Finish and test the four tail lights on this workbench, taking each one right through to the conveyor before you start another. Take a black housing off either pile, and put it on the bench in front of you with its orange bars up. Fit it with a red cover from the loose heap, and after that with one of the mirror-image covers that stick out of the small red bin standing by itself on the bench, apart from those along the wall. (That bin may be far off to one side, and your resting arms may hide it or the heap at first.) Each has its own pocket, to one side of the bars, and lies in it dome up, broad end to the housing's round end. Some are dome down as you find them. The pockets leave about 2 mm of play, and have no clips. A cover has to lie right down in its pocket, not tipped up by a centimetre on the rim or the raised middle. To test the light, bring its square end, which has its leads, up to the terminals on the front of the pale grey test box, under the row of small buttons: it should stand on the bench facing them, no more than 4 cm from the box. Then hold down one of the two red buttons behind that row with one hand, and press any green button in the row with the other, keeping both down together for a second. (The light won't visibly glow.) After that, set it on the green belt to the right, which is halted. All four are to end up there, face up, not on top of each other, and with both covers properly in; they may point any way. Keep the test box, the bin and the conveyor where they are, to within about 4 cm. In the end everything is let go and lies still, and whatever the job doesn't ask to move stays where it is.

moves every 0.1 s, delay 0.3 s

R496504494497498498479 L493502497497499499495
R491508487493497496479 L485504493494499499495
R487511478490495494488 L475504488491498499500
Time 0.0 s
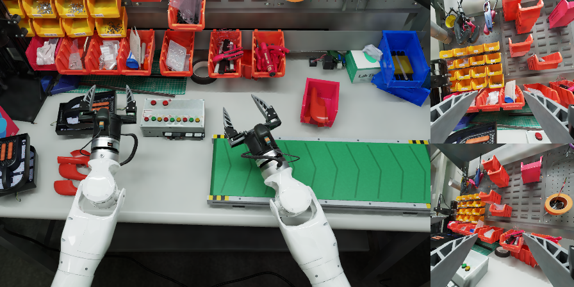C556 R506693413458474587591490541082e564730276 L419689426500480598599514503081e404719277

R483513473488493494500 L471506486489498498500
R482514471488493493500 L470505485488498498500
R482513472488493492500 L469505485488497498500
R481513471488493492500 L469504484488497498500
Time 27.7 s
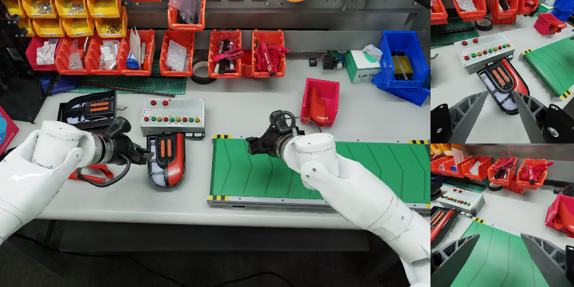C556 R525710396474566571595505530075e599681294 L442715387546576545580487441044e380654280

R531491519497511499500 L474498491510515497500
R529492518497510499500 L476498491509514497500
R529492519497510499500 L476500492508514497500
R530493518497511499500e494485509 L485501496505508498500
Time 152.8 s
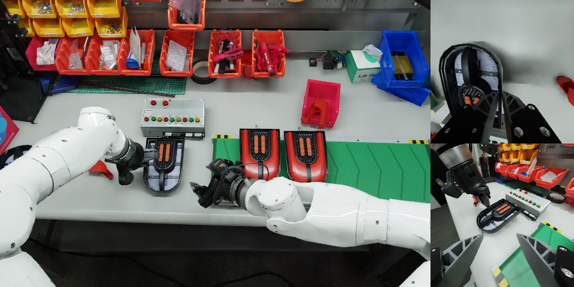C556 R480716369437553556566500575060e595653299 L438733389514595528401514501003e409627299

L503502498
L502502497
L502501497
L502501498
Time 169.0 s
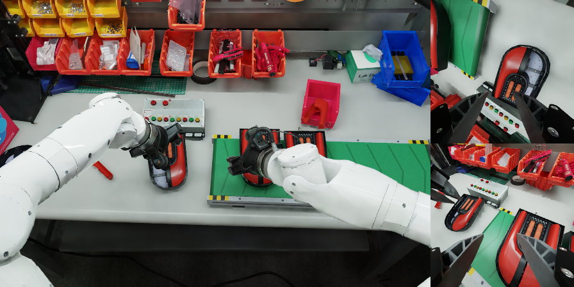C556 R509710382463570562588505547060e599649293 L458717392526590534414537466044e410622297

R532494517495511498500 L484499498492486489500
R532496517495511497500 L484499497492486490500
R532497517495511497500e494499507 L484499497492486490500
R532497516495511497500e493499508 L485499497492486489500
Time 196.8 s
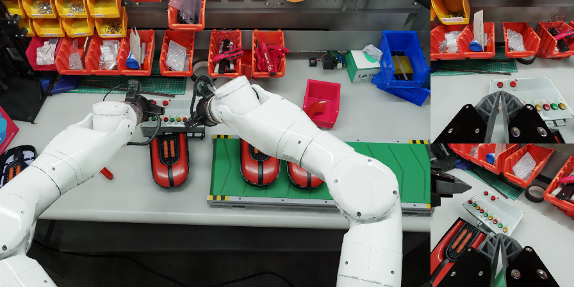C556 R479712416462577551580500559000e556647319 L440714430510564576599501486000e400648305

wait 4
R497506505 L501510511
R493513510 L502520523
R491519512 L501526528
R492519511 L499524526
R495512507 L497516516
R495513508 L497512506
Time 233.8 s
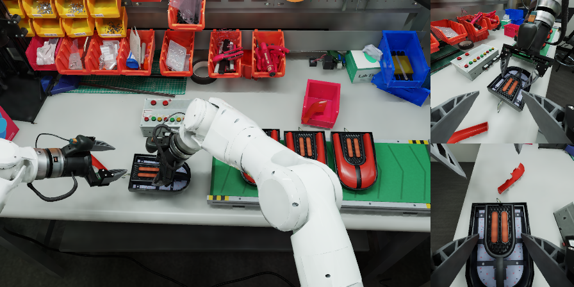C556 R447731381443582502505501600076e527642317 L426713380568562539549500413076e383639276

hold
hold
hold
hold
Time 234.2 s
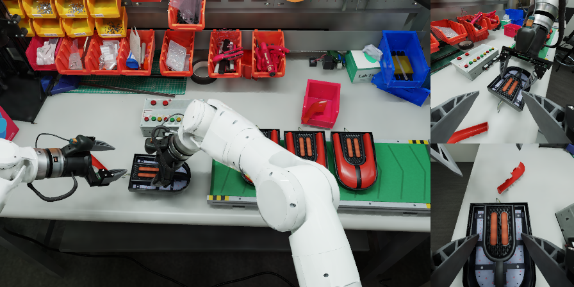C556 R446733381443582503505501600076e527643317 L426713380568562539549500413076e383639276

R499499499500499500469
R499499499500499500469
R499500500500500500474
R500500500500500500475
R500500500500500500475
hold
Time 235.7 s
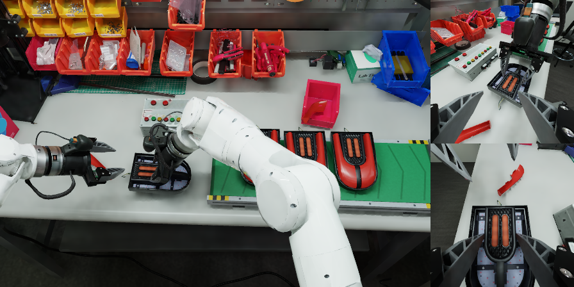C556 R446730381443582504508500600058e527641316 L425713380568565535542504410061e384638279

R504497505500518500490e514493499 L490504504504515512500
R501496503499517502490 L490503504505515512500
R501497504500517501490 L490504504505515513500
R503497506500518501490 L491504503504515513500
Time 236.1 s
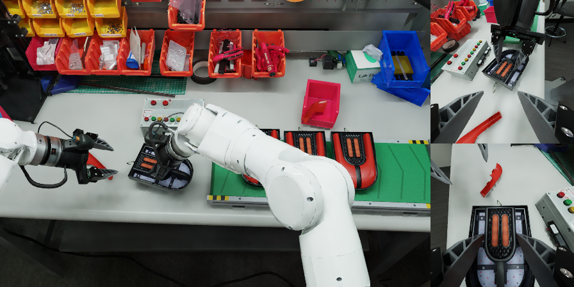C556 R448729385447583520534499594059e531635315 L421715380562574525521515403061e390636287

R502497505500517500490 L491503504504515512500
R503497506500517500490 L490503504504515512500
R501497506500517500490 L490504503504515513500
R501498505500517500490 L491504503504516513500
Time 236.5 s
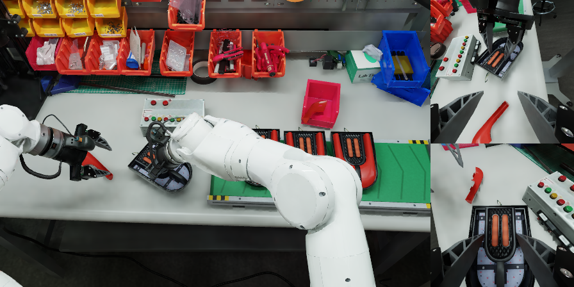C556 R449728388453582533558500581059e532633314 L417716381553583517496523403061e394635292

R501498506501517500490e498504502 L491504504504516512500
R501498506501517501490e498507503 L490504503504515512500
R499499504500518502490 L490504503504515512500
R501499506500518501490 L490503503504515512500
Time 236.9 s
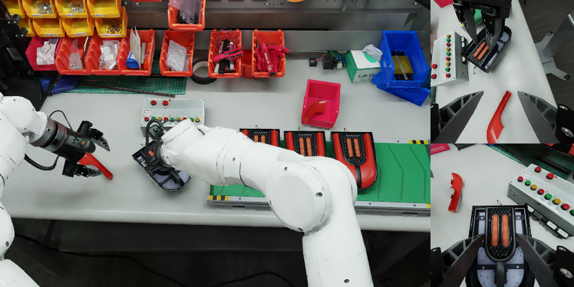C556 R451728391464582544577499563059e530633313 L413718382540591512470525408061e399634296

R500498507500517500490e495517507 L491503503504515513500e502498500
R501498508501517500490e497522509 L491504502504515513500e499498498
R498499505500516503490 L501508504504512507500
R498499504500514502490 L502513503502508504500
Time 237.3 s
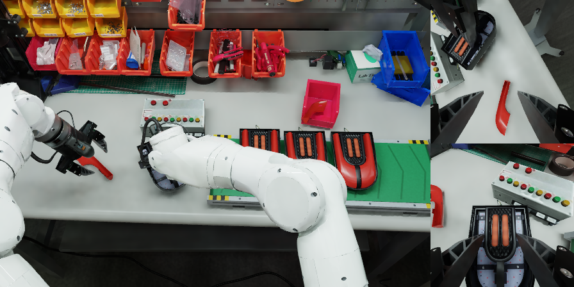C556 R453728393477582552591499541059e528636314 L408720383525596510447522418061e402633299

R499498505500511501490 L502515501500505503500
R499498504500506500490e501519507 L501511500500503502500
R500502504501506500490e503524508 L501505499
R498507502499508503490 L500502499e495505499
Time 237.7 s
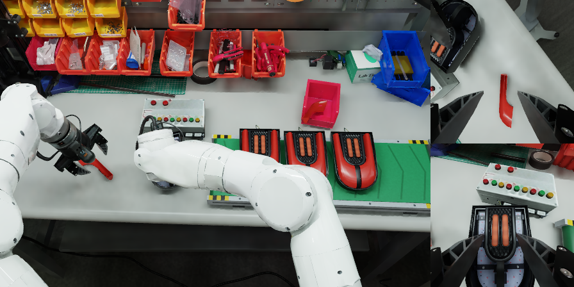C556 R453729395489582556598500520059e525642316 L406723385516598512434520427061e402633298

R499508502499508502490 Le494506499
R500506503500505501490
R499506501e503518505
R500506501e506520506
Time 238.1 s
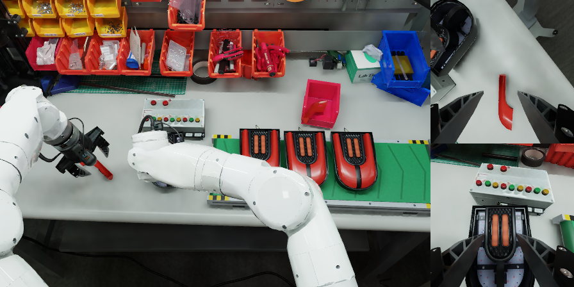C556 R454730397494582557599500510059e524649318 L406725385515598511433519428061e402634299

R499507498
R500506498
R500506498
R500506498
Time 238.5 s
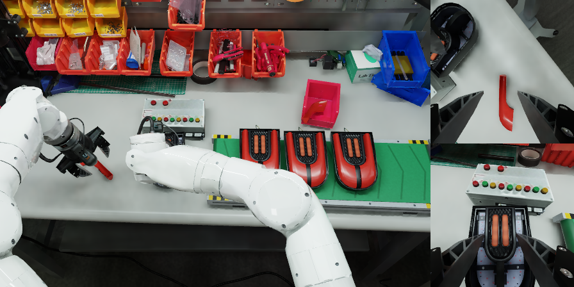C556 R454731398496581559600500507059e524654319 L407725385516598511433519429061e401634299

R500505498
R500505498
R500506498
R500506498
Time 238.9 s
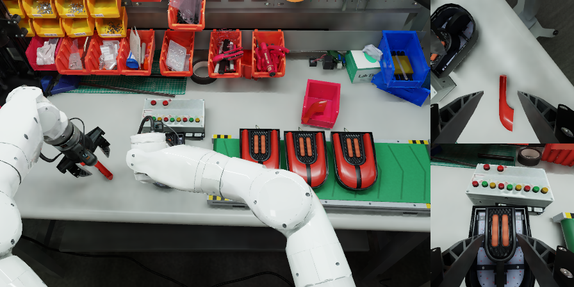C556 R454731398496581558600500507059e524654319 L407725385516598511432519429061e402635299

R500505498499499500519 L499507502497500504483
R500505498499499500519 L498515505495501509483
R500495495499499500516 L500519507495502510490
R501483494 L499518506495502509500
R500481497e507499502 L499512504496501506500
R500485498e506504502 L502512502
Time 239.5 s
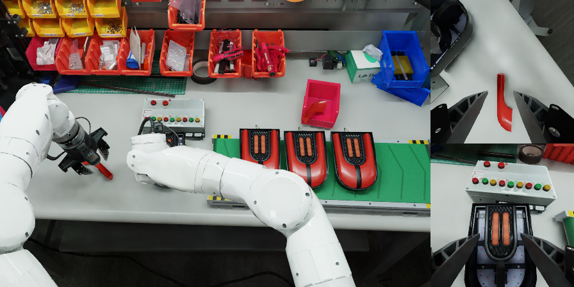C556 R454732397495582557600500508075e524655319 L406729386508599507431510429045e405636303

R499491496 L501512501e496509502
R499492497 L501513500e494509500
R500492498 L504511500
R500492499 L503509500
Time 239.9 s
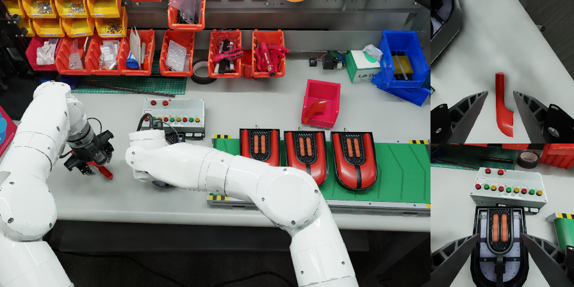C556 R454726395495582557600500508076e526654320 L405734387501600502430502429045e410640308

R500492499 L501508500
R501492499 L501508500
R500493499 L501508500
R500494500 L501506500
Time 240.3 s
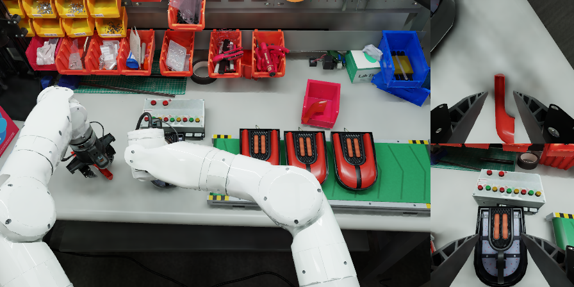C556 R454724394495582557600500508076e527653320 L405738387501600502430502429045e409643308

R500496500 L501503500
R500497500e501504501 L501502499
R501498500e501504501
hold
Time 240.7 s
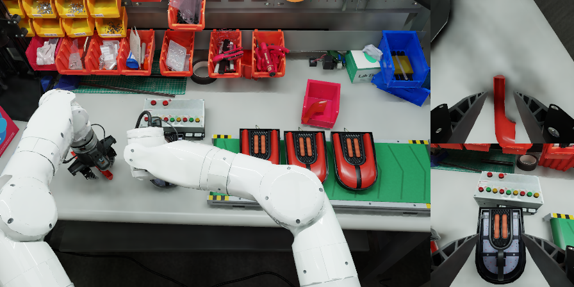C556 R454722394495582557600500508076e527652320 L405740387501600502430503429045e409644309

hold
R500498501
hold
hold
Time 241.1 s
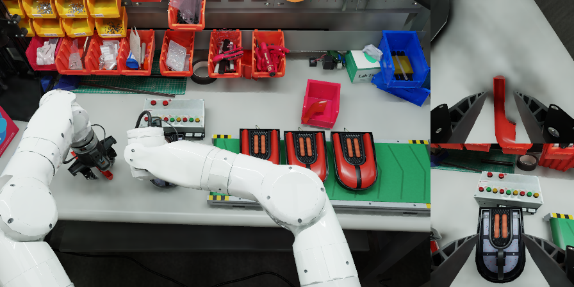C556 R454722393495582557600500508076e528653320 L405741387501600502430503429045e409644309

hold
L500499501500500500463
L500499501500500500463
L501499500500500500475
L501500500500500500489
L501500500500500500489
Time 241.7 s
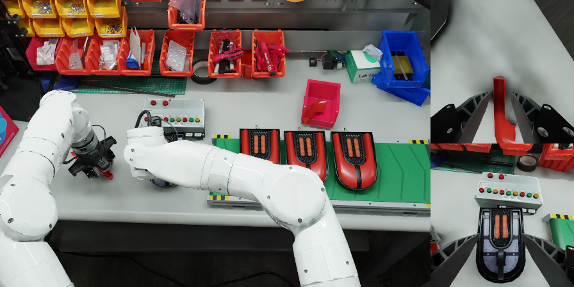C556 R454722394495582557600500508076e528653320 L405741387501600502430502429025e409644309

L500500500500500500489
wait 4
R505495497501499504474 L500491500
R510489495501497508474 L500483500
R517481492502495512485 L503472501501499499490
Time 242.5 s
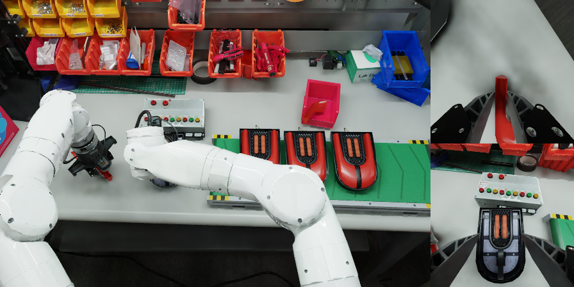C556 R454722394495582557600500508076e529653320 L405741387501600502430502429019e409643309

R519476489502494515500 L506466501501498498490
R522474487502493517500 L515467502500495494490
R522474487503493517500 L522472502499492491490
R522475487503494516500 L527478502498490489490
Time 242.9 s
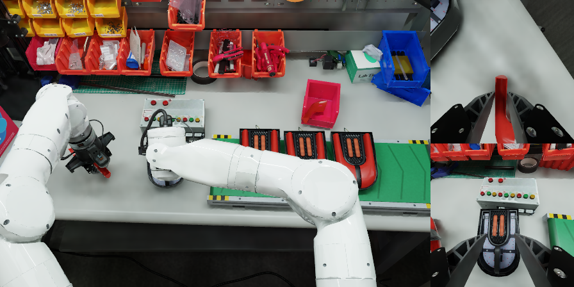C556 R458717391482579558598513513051e544651321 L406733387502600502430502428019e409641308

R521476486502494516500 L531482502498489488490
R522476487502493517500e555518476 L532485502498488487490
R523477487502493517500e551521473 L533487500498488487490
R522478487501494517500 L532487500498488487490
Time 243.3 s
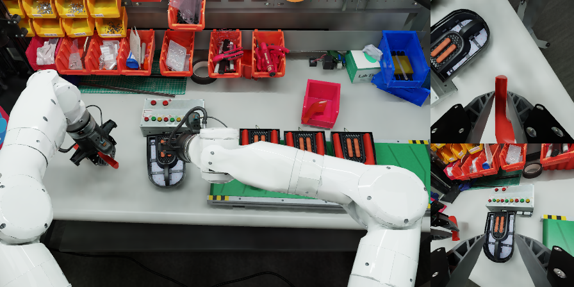C556 R466707387458570558591535523051e570652316 L416723387515599500440509420019e409639307

R522477487502494516500 L533486499497488487490
R523477487502494516500 L533485500497488486490
R523478487502494516500 L532485499496488486490
R523478488502494516500 L531484499494488486490
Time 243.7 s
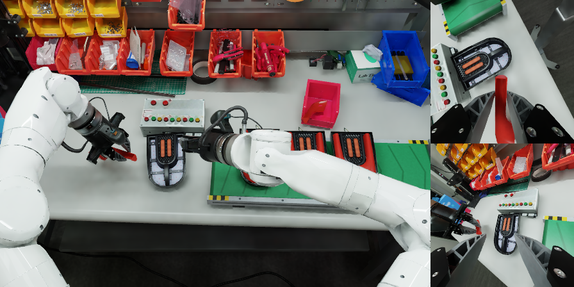C556 R475696382437556554577555532051e589658305 L430718387533594501458516411019e408639307

R523477488502494516500 L530484499493489487490
R523477488501495516500 L527486499493489487490
R523478489501495516500 L525486499492488487490
R522478489502494517500 L525486498491488487490
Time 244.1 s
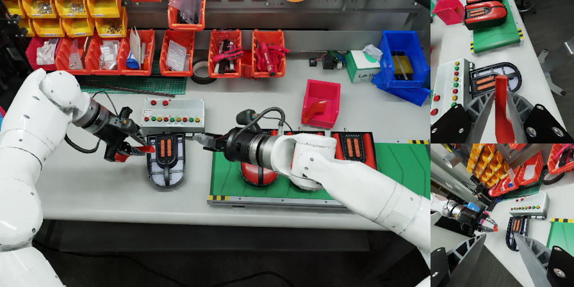C556 R483686377421537549559570541051e602663293 L443711387551586502478516404019e406639305

R522478491502494517500 L526486498491489487490
R507486498501496512500 L525487498491489487490
R492492505501498507500 L525487498491489487490
R488496503500498504500 L523486498490490487490
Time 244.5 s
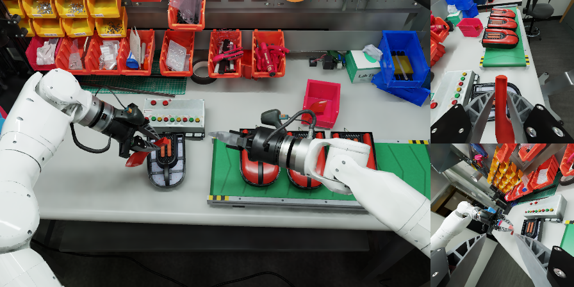C556 R491676372410515541536580548051e607666283 L454705387566575503497507400019e405641305

R494499501 L521486497489491487490
L518486498489491487490
L516487498488492487490
R499499499 L515487498488493487490
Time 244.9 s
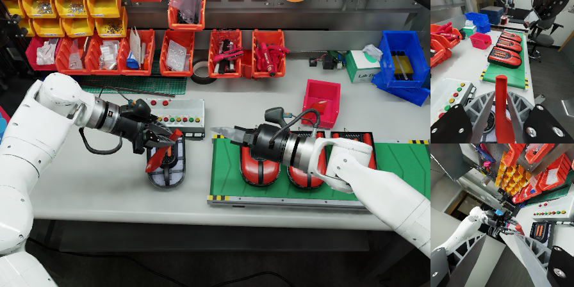C556 R491673373408507539527583549051e607668283 L464699386578562505512492401019e402642304

R499499499 L514487499487493487490
L513486499487493487490
L513487499487493487490
L512487498487493487490
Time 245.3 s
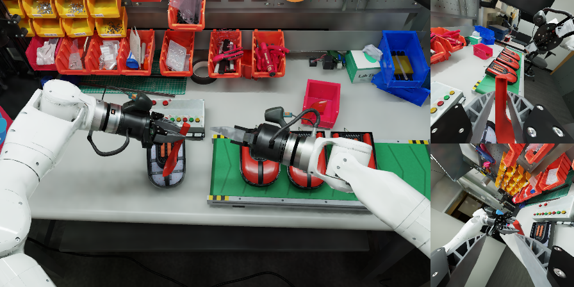C556 R491673373408507539527583549051e607668284 L471693386588547505520472406019e400645304

L511487498487494487490
L508486498487495487490
L506487498487496487490e492516498
L503487498486497486490e493518499
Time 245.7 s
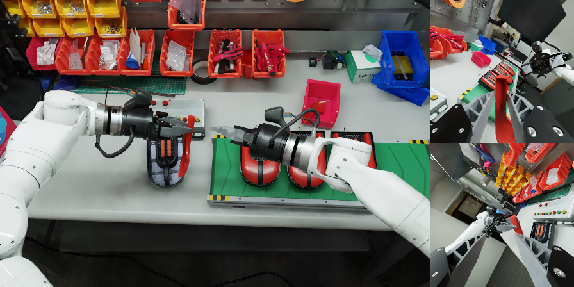C556 R491673373408506539526583549051e607668284 L477687386595530507522451416019e398648303

L502485499486498485490
L499486500487498486490
L498486501487498487490
L498493500492499492490
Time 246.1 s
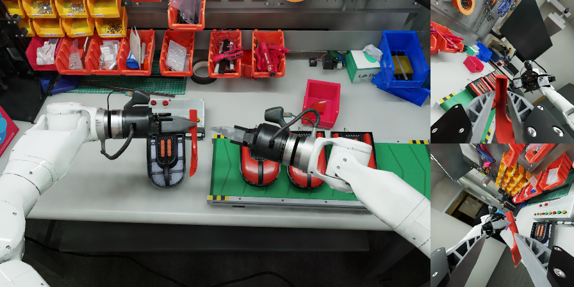C556 R491673373408506539526583549051e607668284 L479681385599512508514432428019e396653302

L499494499493500493490
L499491499492499491490
L499492499492499492490e494511496
L499496499495499495490e495509497
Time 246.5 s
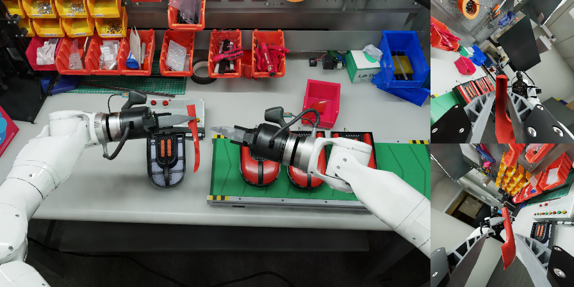C556 R491673373408506539526583549051e607668284 L479676385600498509504421439019e395657302

L499494500495499495490
L499493500494499494490
L499493499493499493490
L499495499494500494490
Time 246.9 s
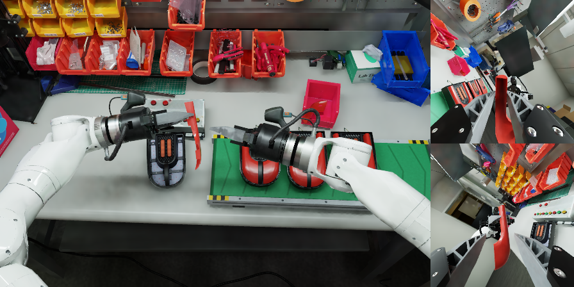C556 R491673373408506539526583549051e607668284 L479673385599489511497415447019e394660301

L500498499497500497490
hold
hold
hold
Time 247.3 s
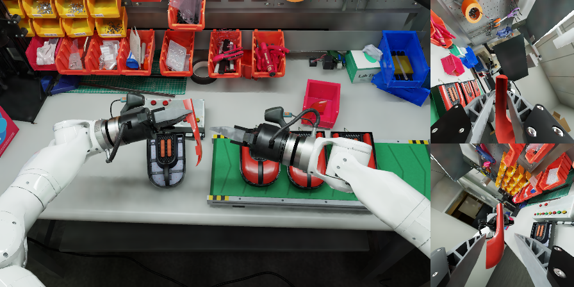C556 R491673373408506539526583549051e607668284 L479671385598482513490412454019e393661301

hold
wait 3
R491500504500500498482
R483500507500500496482
R484498506501500497489
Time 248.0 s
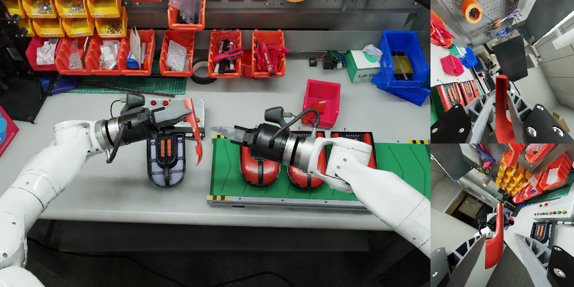C556 R491673373408506539526583549051e607668284 L479670385597482513490412454019e393661300

R488498505
R490500506
R490501505
R492501504
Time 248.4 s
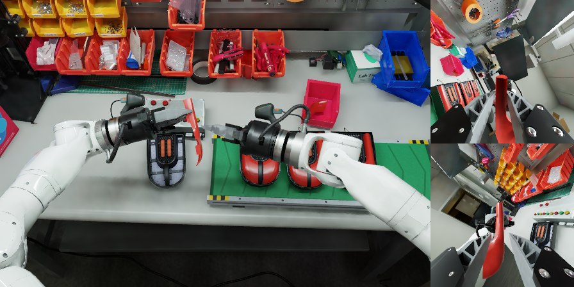C556 R485673375408510539529582549033e605667288 L479670385597482513490412454019e393661300

R493501503
R493502503
R493502504
R494502504
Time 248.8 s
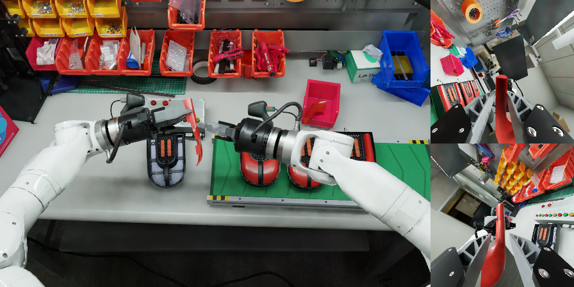C556 R482673377408509539529582549032e603667291 L479670385597482513490412454019e393661300

R497502502
R499502501
hold
hold
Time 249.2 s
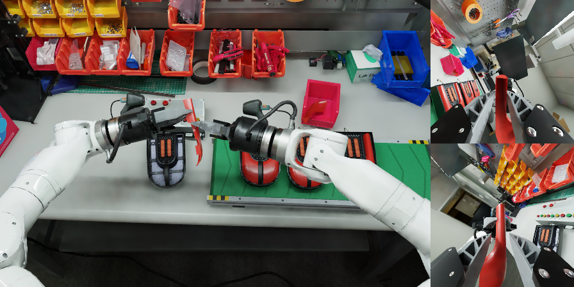C556 R479673378408509539529582550032e601667293 L479670385597482513490412454019e393661300

hold
hold
hold
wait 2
R500500500500500500476
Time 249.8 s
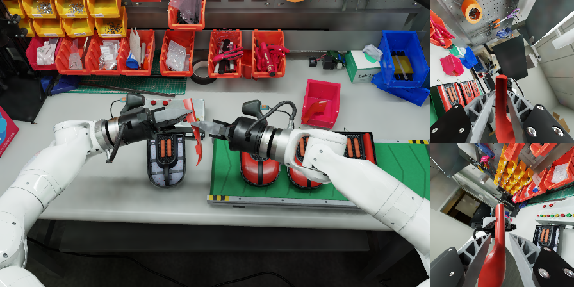C556 R479673378408509539529582549032e601667293 L479670385597482513490412454019e393661300

R500500500500500500476
R500500500500500500487
R500500500500500500491
R500500500500500500491
R500500500500500500491
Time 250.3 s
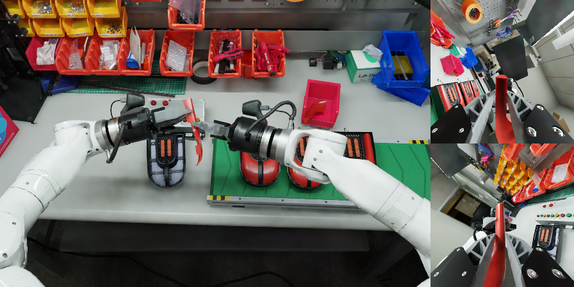C556 R479673378408509539529582549018e601667293 L479670385597482513490412454019e393661300

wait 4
L500500500500500500522
L500500500500500500522
L500500500500500500517
hold
hold
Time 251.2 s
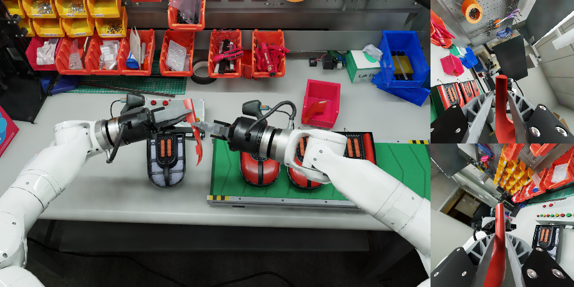C556 R479673378408510539529582549018e601667293 L479670385597482513490412454030e393661300

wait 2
L492502499
L484503498
R498505502500502496490 L474508498501500502500
R497510504499503491490 L469512497502499504500
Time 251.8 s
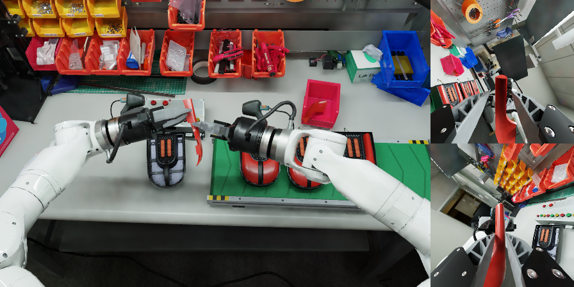C556 R479673378408510539529582549018e601667293 L478670384597481513489412454039e393661300

R493513503499504487490 L471517496504498509500
R491515505499506485490 L476520493507499513500
R489516504499506484490 L482517492510499515500
R489516504499505483490 L486518493510499515500e489496486
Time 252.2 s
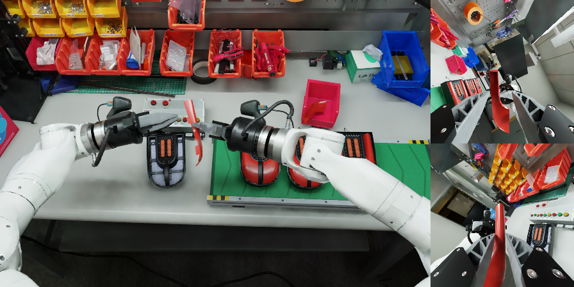C556 R479677380411518543539579547018e600666295 L469674382598485512493413452039e390661298

R489516505499505483490 L487517493510499515500e490498486
R489516506500506483490 L487516494510499515500
R490517507500506483490 L484516495511500515500
R490517506499506483490 L483516496511500515500
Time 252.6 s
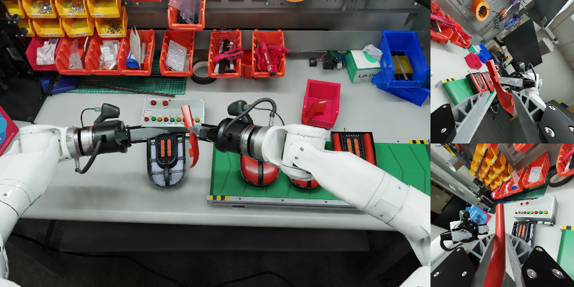C556 R476685383423540550561568540018e595661300 L462683379599505513512420441039e387659293

R491517507499506483490 L481517498511499515500
R490517506499506483490e467491522 L480517498511499514500
R490518507499506483490e464492521 L479517499511500514500
R488517506498506484490 L478518500512500514500
